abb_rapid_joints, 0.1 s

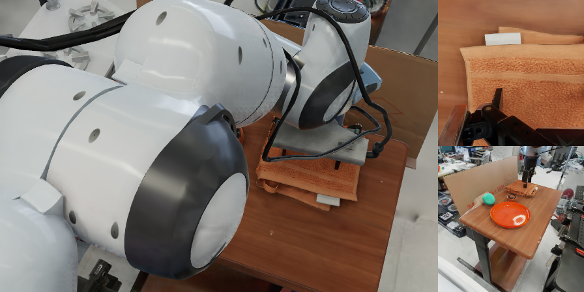R joints 0 40 -10 -98 7 136 -22, 660 -105 40, -3 -2 -100, -17 99 -2, 89. Camera 98 -184 874, 52 24 -82, 42 -91 0
MoveAbsJ [0.0,39.8,-9.8,-97.8,6.8,136.0,-22.2], vmax, fine, tool0;
g_MoveTo 89.3;

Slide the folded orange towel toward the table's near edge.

MoveAbsJ [-0.6,41.0,-8.9,-97.8,8.5,138.7,-21.9], vmax, fine, tool0;
g_MoveTo 89.6;
